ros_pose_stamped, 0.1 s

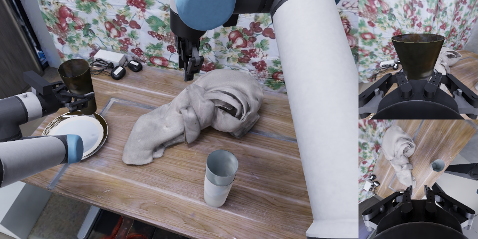R 502 84 477, 8 6 -100, -83 -55 -9, 36. L 531 421 288, 87 -35 -34, -37 -93 0, 66. Camera 24 -45 873, 62 19 -76, 29 -96 0
right_pose: {position: {x: 0.5019, y: 0.0843, z: 0.4771}, orientation: {x: -0.879, y: 0.475, z: -0.020, w: 0.042}}
right_gripper: {position: 0.0357}
left_pose: {position: {x: 0.5310, y: 0.4213, z: 0.2879}, orientation: {x: 0.805, y: -0.155, z: 0.563, w: 0.109}}
left_gripper: {position: 0.0664}

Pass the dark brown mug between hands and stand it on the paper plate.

right_pose: {position: {x: 0.5019, y: 0.0843, z: 0.4768}, orientation: {x: -0.879, y: 0.475, z: -0.020, w: 0.042}}
right_gripper: {position: 0.0356}
left_pose: {position: {x: 0.5265, y: 0.5008, z: 0.2121}, orientation: {x: 0.806, y: -0.145, z: 0.564, w: 0.102}}
left_gripper: {position: 0.0270}
